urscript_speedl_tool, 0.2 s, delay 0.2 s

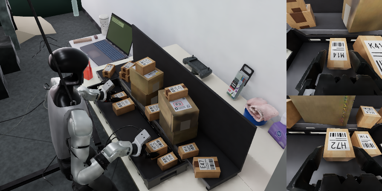R 34 953 785, 78 47 42, 48 0 -88, 71. L -148 963 1157, 78 45 43, 49 0 -87, 55. Camera 994, -1 64 77, 100 1 0

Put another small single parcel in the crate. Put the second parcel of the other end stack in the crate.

speedl(in_tool([0.152, 0.088, -0.015, 0.03, 0.33, -0.01]), a=5) # right
rq_move(30) # right
speedl(in_tool([0.189, -0.087, 0.009, 0.24, -0.06, -0.10]), a=5) # left
rq_move(80) # left
